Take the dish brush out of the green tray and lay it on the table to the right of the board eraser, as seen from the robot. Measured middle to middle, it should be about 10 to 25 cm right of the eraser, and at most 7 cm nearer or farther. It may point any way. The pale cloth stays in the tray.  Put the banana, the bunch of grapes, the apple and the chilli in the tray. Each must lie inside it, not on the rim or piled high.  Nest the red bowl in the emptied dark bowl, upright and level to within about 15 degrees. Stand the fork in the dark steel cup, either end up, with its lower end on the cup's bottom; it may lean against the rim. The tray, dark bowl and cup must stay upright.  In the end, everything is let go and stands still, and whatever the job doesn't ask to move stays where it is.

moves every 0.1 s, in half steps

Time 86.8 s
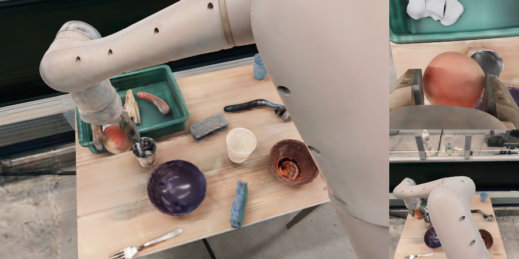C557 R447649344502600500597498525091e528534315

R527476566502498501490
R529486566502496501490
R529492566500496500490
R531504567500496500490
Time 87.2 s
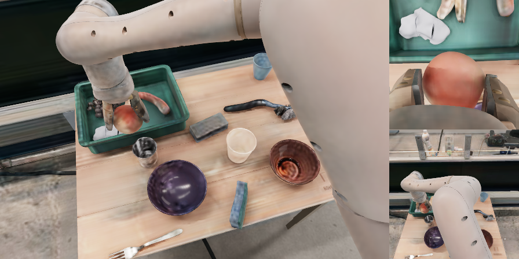C557 R452646357501600501596499529091e531536317

R530512564500494500490
R528526562498494499490
R527536559498496499490
R528544556500496500490
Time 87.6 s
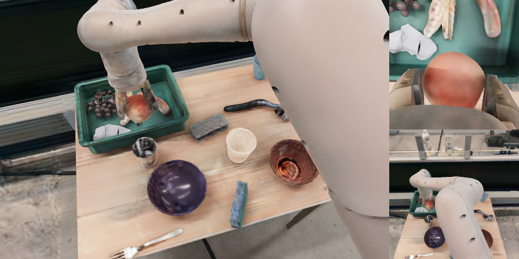C557 R458651370501600501594499534091e532541321

R529544554500496500490
R524552548
R518562538501498498490
R511566520
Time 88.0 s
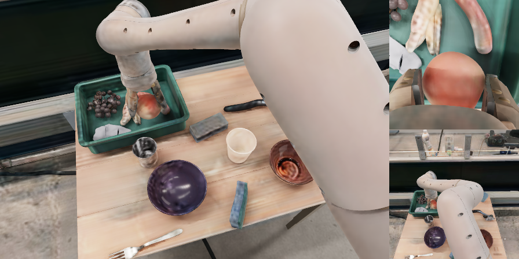C557 R462661378501600501593499536091e531548325

R504558507e500540516
R501548502e500532515
R502530499
R502524501
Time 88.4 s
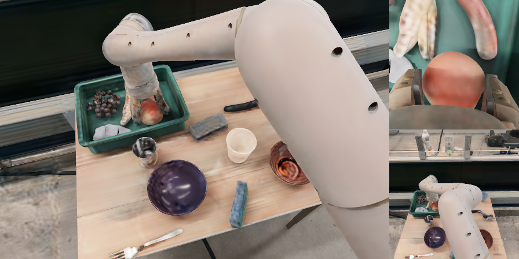C557 R462668379502600501593498536091e531553327

R500522500
R500524500
R500520500
R500518500
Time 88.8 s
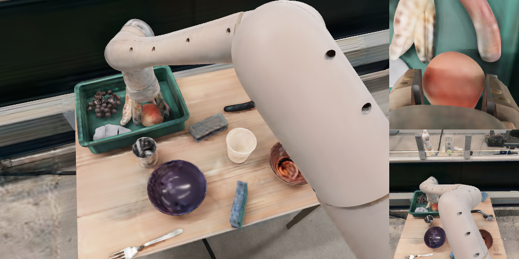C557 R462673379501600501593498536091e530556328

R500516500
R500516500
R500516500
R500512500
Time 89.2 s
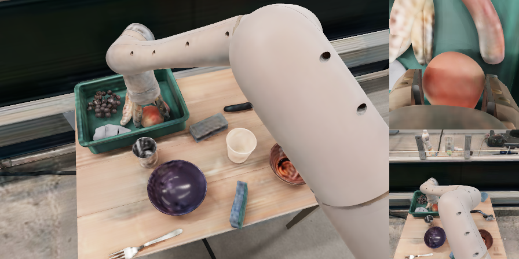C557 R462675379501600501593498536091e530557328

R500506500500500500520
R500502500500500500520
R499500502500500500517
hold
